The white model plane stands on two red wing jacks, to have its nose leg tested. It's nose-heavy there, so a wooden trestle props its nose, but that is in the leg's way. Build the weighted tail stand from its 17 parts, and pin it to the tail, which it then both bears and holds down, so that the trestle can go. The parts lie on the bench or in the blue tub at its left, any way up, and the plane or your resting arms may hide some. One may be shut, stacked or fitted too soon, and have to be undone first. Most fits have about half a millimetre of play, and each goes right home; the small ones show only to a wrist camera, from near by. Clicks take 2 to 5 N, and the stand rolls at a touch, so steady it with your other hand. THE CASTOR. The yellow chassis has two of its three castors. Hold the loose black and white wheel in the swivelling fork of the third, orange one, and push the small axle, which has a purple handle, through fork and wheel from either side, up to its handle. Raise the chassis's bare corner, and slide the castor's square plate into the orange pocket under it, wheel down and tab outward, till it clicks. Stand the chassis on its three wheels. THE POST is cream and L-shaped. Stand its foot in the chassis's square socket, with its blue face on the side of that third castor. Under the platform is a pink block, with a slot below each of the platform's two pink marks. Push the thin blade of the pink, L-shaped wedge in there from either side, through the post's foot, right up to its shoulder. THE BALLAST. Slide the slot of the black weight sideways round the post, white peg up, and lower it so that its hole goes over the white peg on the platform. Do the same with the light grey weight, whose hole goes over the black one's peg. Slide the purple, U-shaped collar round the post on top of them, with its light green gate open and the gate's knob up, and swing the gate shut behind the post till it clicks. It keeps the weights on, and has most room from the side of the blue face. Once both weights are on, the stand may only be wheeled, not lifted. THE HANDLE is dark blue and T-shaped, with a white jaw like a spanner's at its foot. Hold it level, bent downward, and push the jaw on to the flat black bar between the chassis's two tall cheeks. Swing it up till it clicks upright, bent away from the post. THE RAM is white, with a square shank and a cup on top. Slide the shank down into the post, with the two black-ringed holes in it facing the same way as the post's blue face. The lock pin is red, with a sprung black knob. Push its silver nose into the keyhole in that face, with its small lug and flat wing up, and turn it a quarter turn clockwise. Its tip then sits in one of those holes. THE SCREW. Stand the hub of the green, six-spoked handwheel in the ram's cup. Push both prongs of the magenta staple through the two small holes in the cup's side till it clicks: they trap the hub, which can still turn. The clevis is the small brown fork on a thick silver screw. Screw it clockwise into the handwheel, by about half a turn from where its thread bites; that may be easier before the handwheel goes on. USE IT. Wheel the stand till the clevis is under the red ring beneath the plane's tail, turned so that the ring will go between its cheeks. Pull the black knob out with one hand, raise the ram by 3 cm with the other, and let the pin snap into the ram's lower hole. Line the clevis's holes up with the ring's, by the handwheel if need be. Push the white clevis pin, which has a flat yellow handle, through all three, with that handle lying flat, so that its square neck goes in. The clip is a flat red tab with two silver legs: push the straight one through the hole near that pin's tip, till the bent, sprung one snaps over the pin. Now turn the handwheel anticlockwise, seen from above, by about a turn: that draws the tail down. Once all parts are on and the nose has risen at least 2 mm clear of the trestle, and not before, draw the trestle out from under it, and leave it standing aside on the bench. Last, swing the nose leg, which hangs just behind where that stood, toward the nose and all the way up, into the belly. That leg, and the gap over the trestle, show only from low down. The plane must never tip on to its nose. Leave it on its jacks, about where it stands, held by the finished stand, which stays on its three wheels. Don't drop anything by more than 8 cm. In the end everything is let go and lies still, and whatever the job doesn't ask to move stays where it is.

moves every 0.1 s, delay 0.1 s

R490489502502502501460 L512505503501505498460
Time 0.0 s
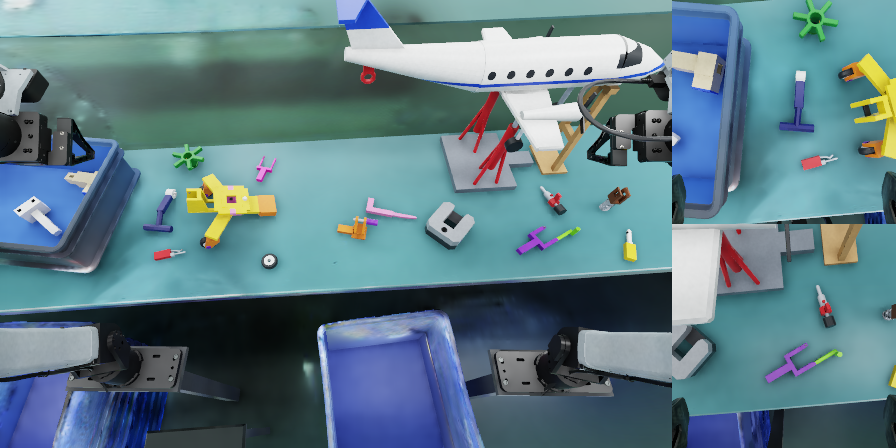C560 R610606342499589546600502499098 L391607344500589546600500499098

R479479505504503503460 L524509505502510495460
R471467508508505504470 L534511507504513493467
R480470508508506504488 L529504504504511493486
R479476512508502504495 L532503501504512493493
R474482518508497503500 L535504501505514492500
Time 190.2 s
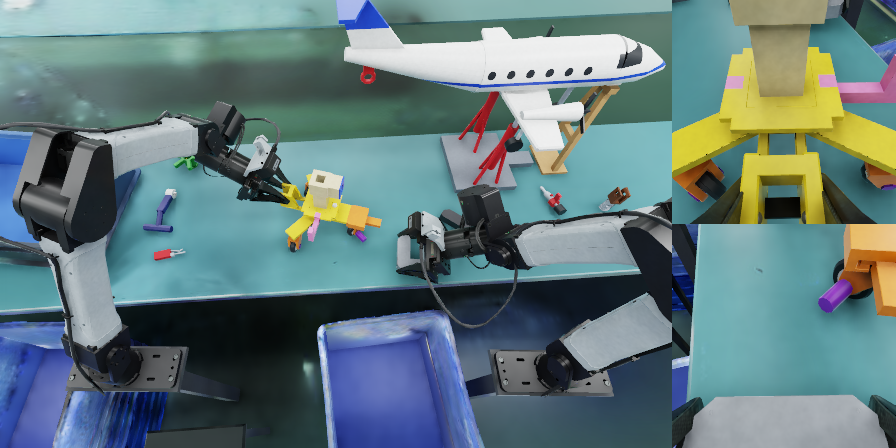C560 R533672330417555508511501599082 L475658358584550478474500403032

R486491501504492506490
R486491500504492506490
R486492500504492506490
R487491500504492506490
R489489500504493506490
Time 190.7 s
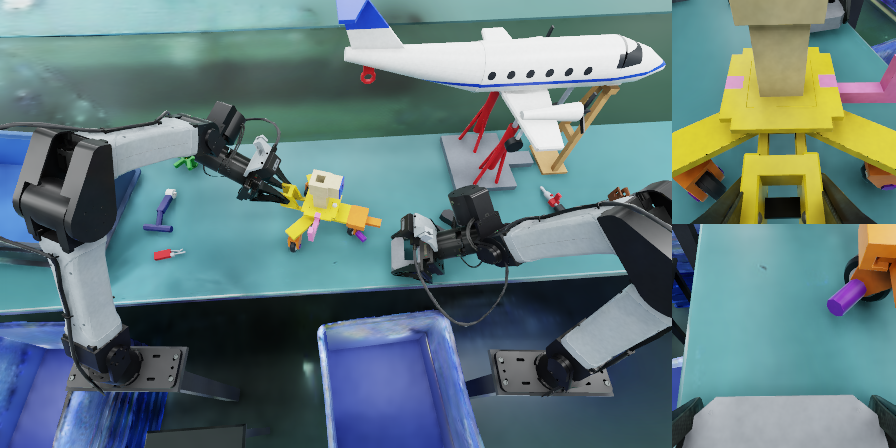C560 R530675330417555504507502600082 L475658358584550478474500403032

R491486500504494506490
R491485500504495506490
R492486500504495506490
R492486500504495506490
R493488500504496505490
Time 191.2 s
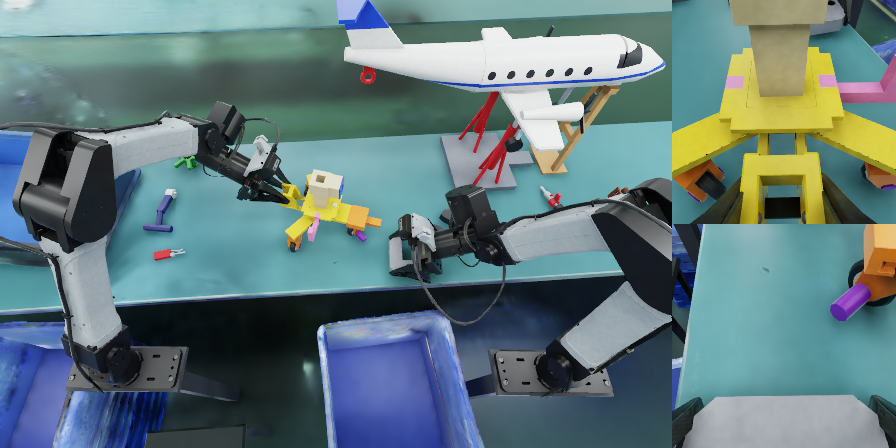C560 R529674330416554503505502600082 L475658358584550478474500403032

R496491500503497504490
R498494499501498502490
R499496500
R500497501
hold
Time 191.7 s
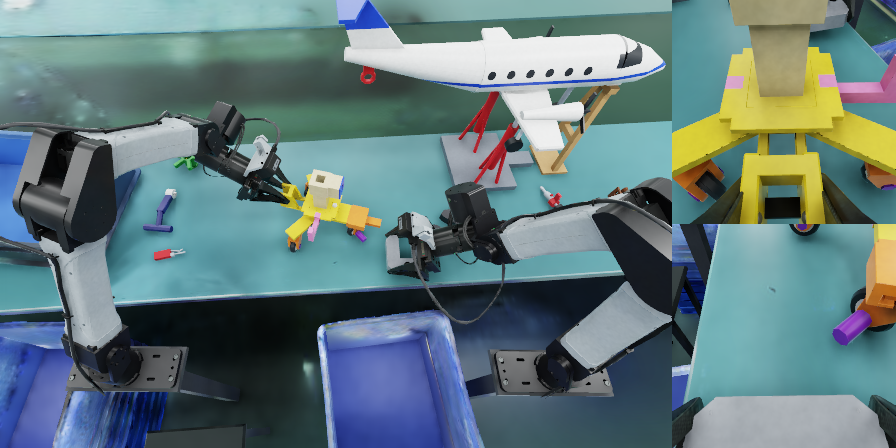C560 R527672330414551501501499600082 L475658358584550478474500403032

hold
hold
R500501502501501500490
R500503503502501501490
R500506503
R502512500
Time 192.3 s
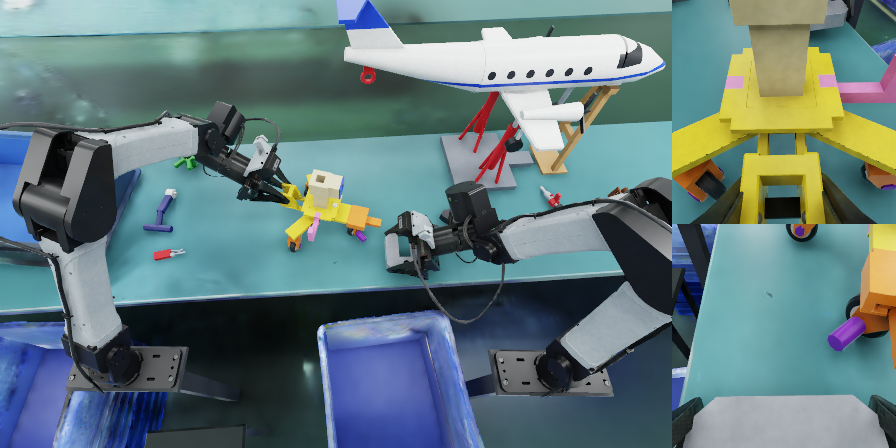C560 R527671331413549503501496600082 L475658358584550478474500403032

R504516497498501498490
R505520495496501497490
R506521494496502497490
R506522494496502497490
R507521493495502496490
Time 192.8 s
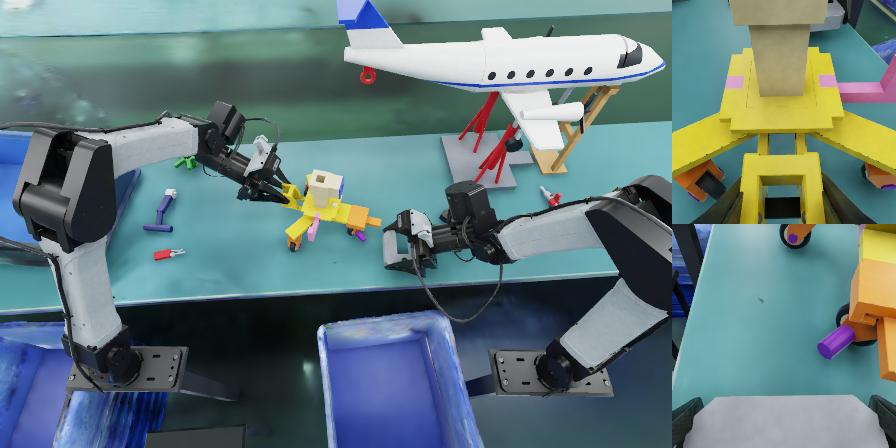C560 R526671332412547504501493600082 L475658358584550478474500403032

R508521491494501495490
R508520491494501496490
R507519492495502496490
R507518492495502496490
R507518492495502496490
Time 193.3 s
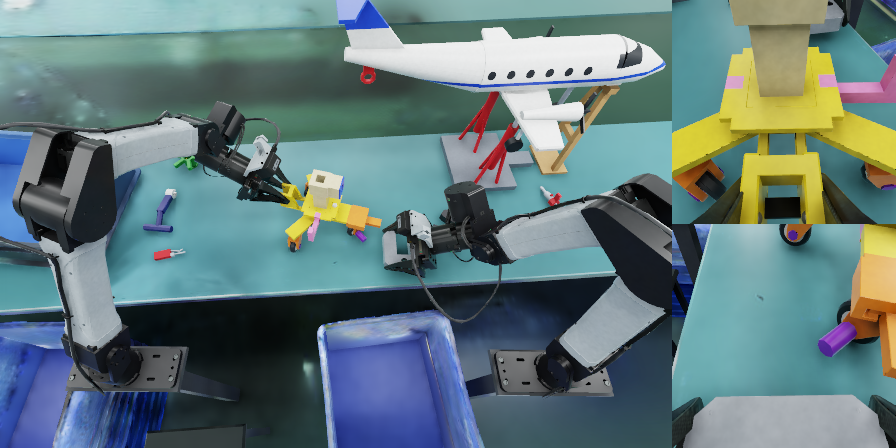C560 R526672332412548504501494600082 L475658358584550478474500403032

R506516493496501497490
R504510497497501498490
R502504500
hold
hold
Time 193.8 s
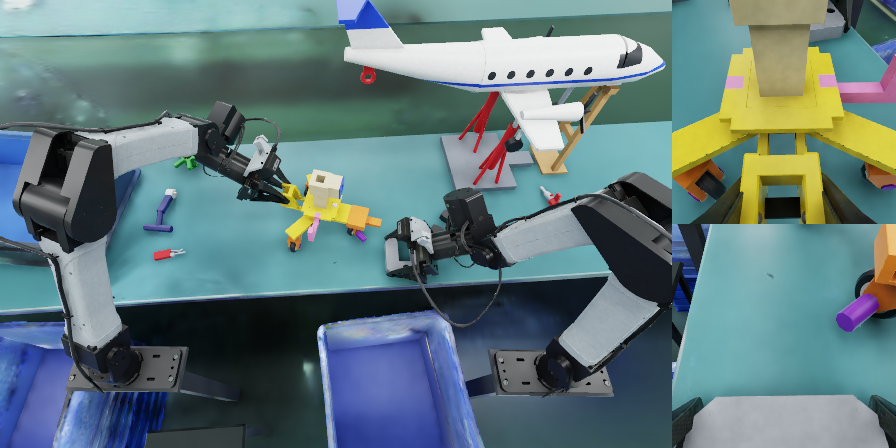C560 R527676330414550502501498600082 L475658358584550478474500403032

R500500500500501500514
hold
R501501499499501499496
R502503498498501499489
R502502498
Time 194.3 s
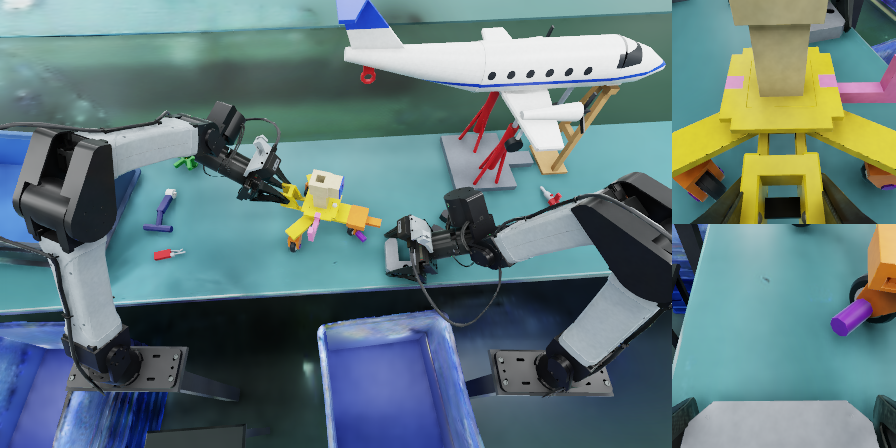C560 R527676331413549503502497600086 L475658358584550478474500403032

R502502499
R502502499
R501502499
R501502499500500499515
R501501499500500499515
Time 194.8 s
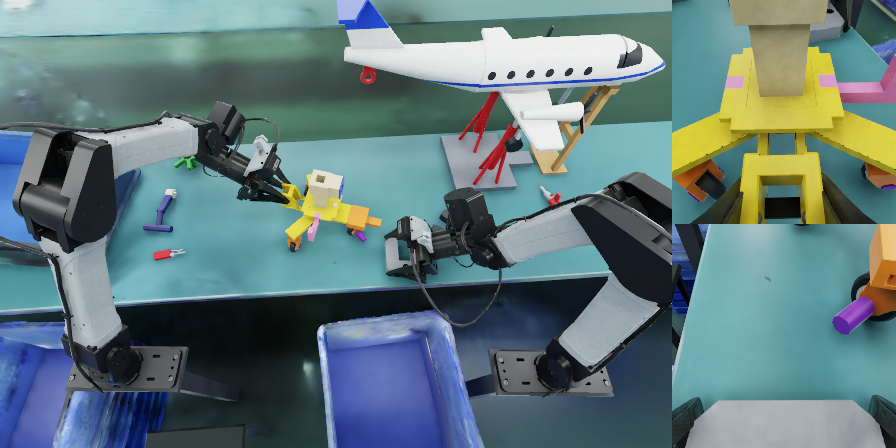C560 R527676330413550503502498600087 L475658358584550478474500403032

R501500501501500499507
R500499502
R500499502
R499498502
R499498502
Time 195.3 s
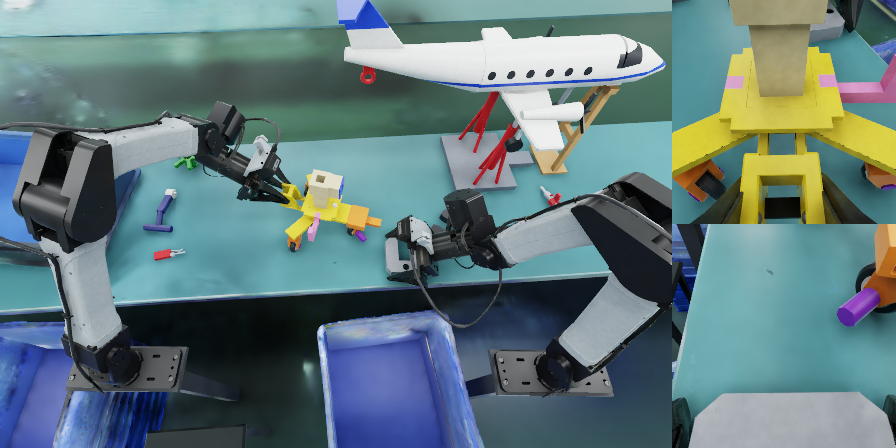C560 R528677330414551503502499600097 L475658358584550478474500403032

R499498502
R511489498499499500500
R523482494497498499500
R525471498501499501500
R522466503504499504500
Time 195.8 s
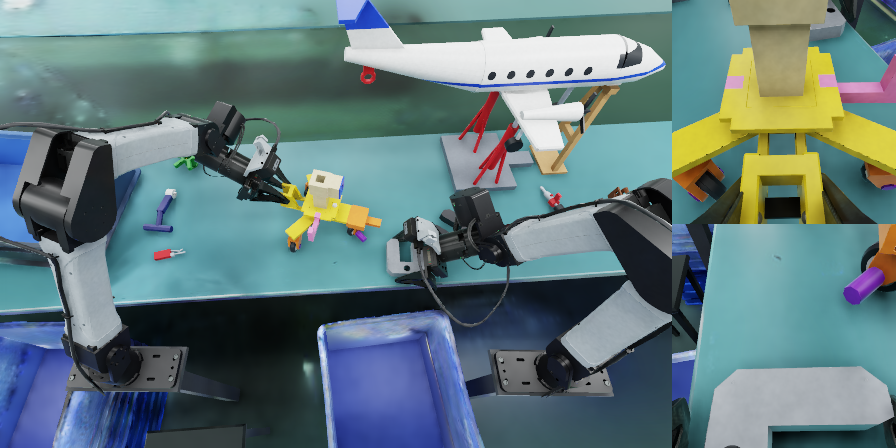C560 R533675328416555501503504600097 L475658358584550478474500403032

R516469507505501505500
R512471512506504505500
R519480516504511504500
R529489518502518502500
R538500515498523501500
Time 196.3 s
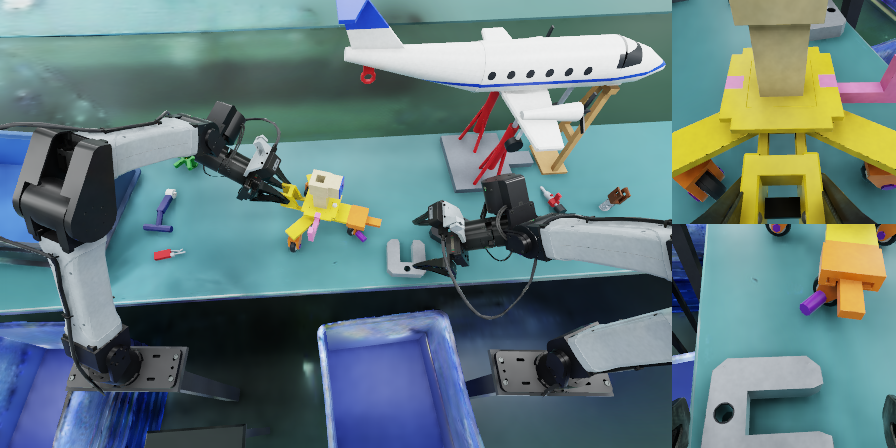C560 R541663332415551512512496599097 L475658358584550478474500403032

R540505512496525501500
R541507510495526501500
R541507509495526502500
R539506508496525502500
R535505507497523503500
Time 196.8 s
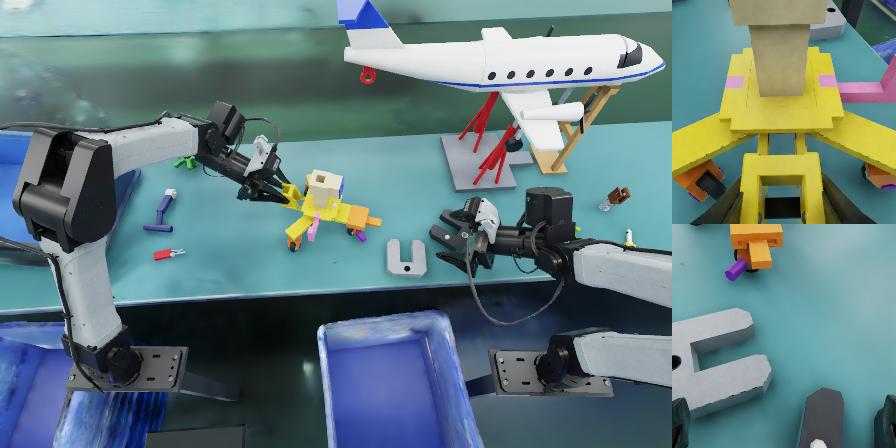C560 R558663337423550540543494590097 L475658358584550478474500403032

R527504506497518503500
R521508504496514502500
R517511504495511502500
R515513503496509502500
R512513502496507502500
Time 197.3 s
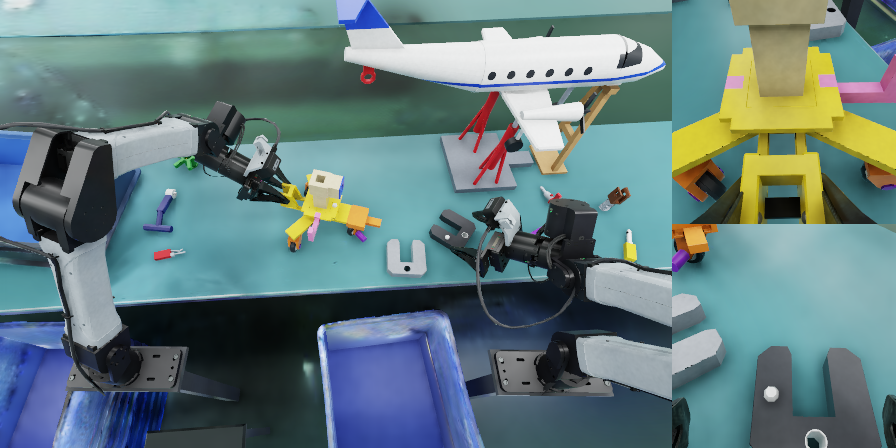C560 R567664340431548555560495580097 L475658358584550478474500403032

R510514500494506501500
R509513500494506501500
R510512501495506501500
R510513500495506502500
R508512500495505502500
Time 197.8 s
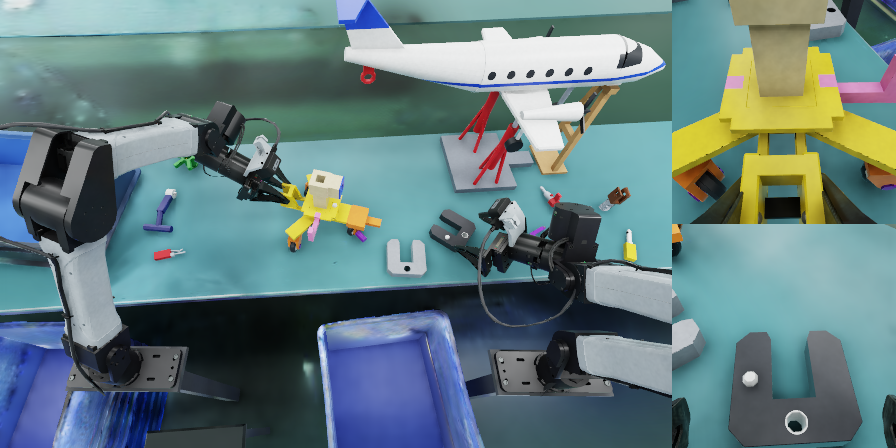C560 R571667341434548558565496576097 L475658358584550478474500403032

R505510499496503502500
R503508499496502501500
R502507498496502501500
R502507498496502501500
R502507498496502501500
R502506498497502501500
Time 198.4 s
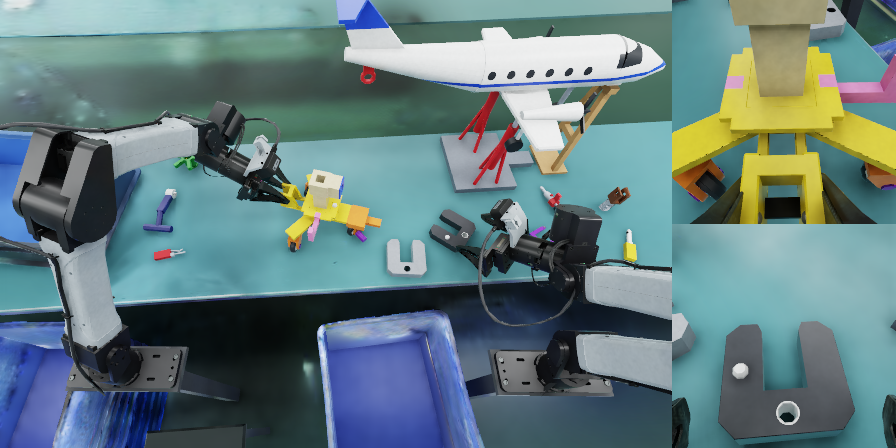C560 R572668341436549559566497575097 L475658358584550478474500403032

R501504499
hold
hold
hold
hold
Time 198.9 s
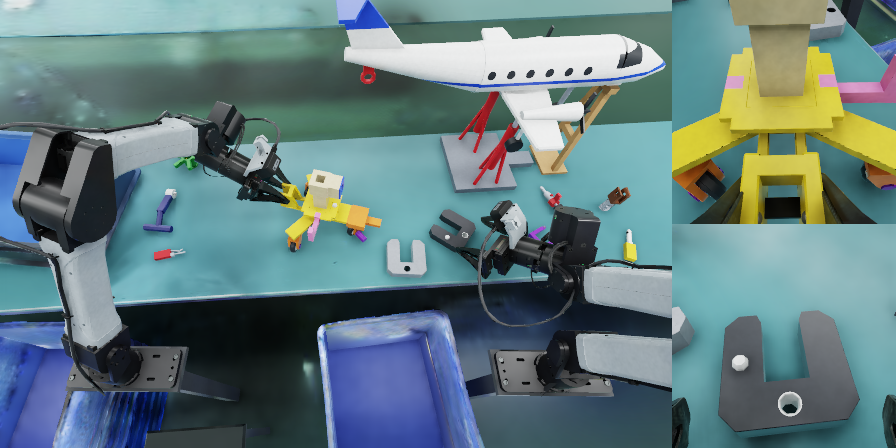C560 R572670340436550559568500574097 L475658358584550478474500403032

R503500499500496500500
R505500498499493499500
R505497498500490499500
R503487505506488499500
R500484509509489500500
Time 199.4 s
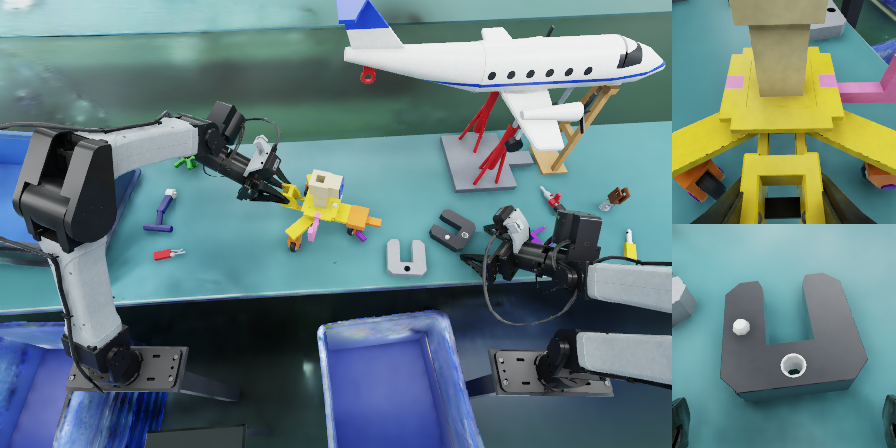C560 R575673337436555553567506574097 L475658358584550478474500403032

R497485508509491500500
R496487506507493501500
R496488506506495501500
R497489507505496501500
R497489507504497501500
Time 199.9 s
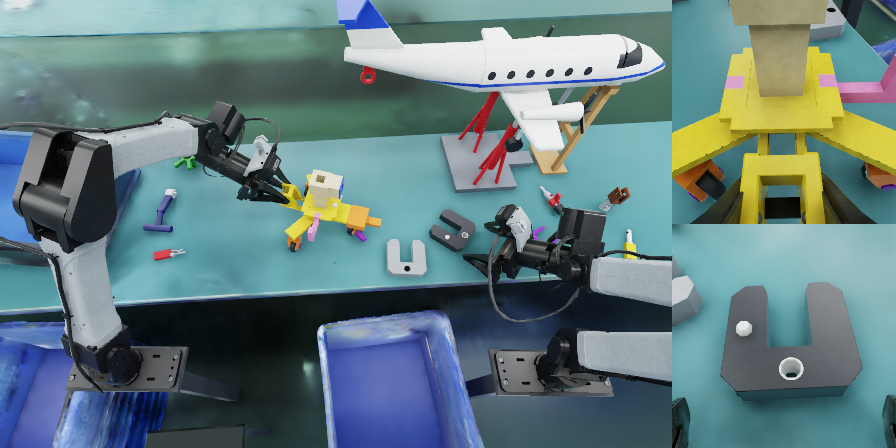C560 R575672338433553552562503578097 L475658358584550478474500403032

R498491506504497500500
R498495503
R499497501
hold
hold
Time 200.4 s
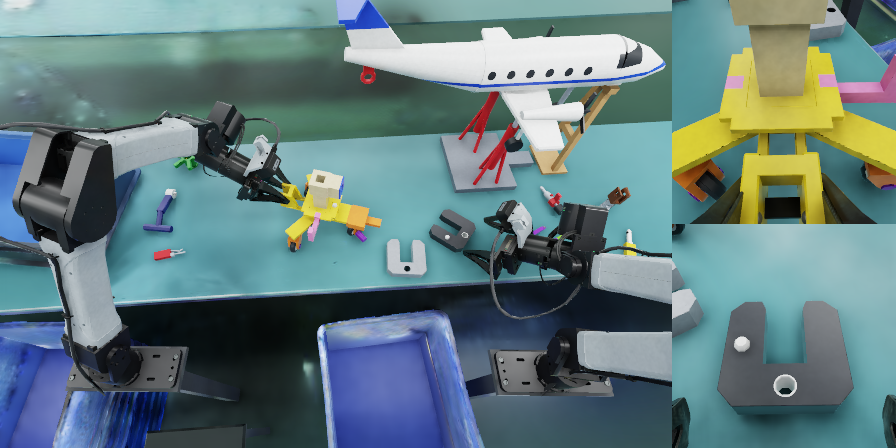C560 R575670339431551552560500580097 L475658358584550478474500403032

hold
R496501505
R493503509501501499500
R492506510
R492511507497503500500
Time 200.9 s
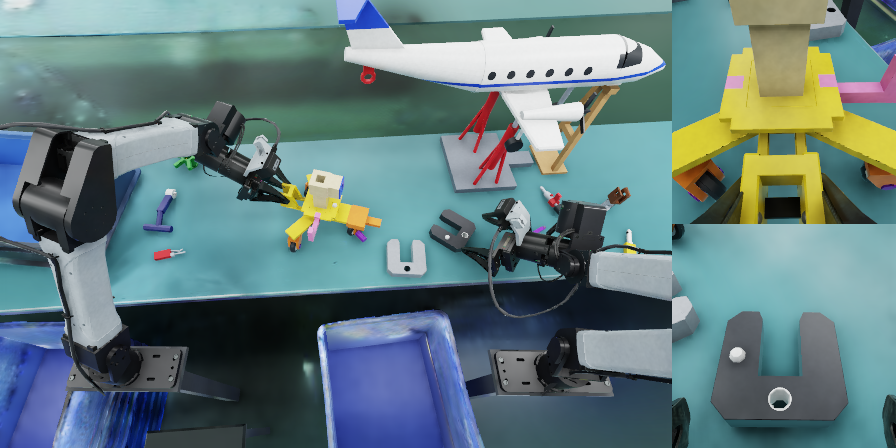C560 R574669341431549553559497581097 L475658358584550478474500403032

R493513506496503500500
R493514505496503500500
R494514505496503499500
R494513504496504499500
R497511503496504499500
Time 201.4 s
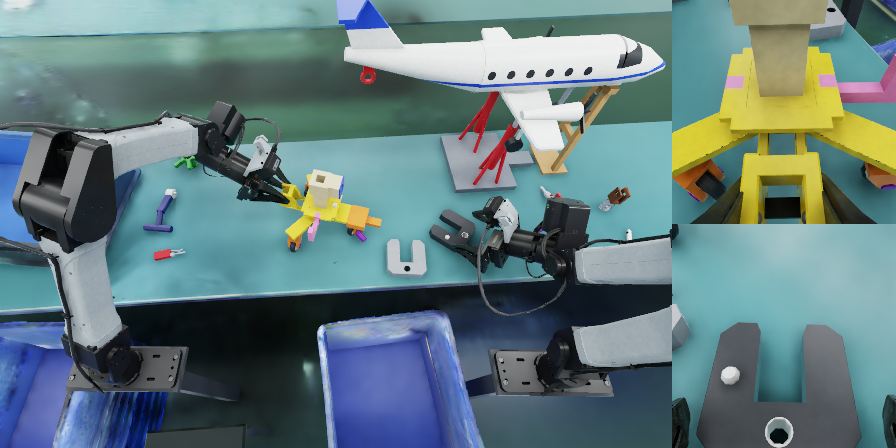C560 R570672344430549552558497581097 L475658358584550478474500403032

R498510503496504500500
R497511503496503499500
R496511502496503499500
R496510502497502499500
R497510502497502499500
